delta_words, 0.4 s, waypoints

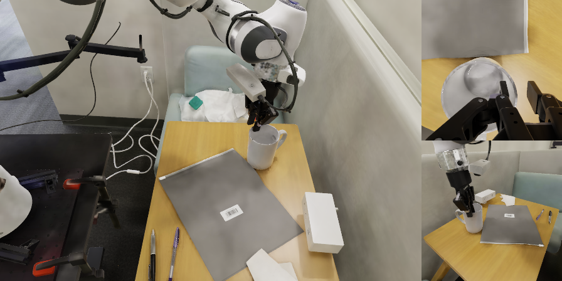R 129 584 652, -16 99 -7, -44 -1 90, 29. Camera 713, 0 71 71, 100 0 0

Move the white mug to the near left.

R right 10 down 26 away 4 tipright 2 close 1
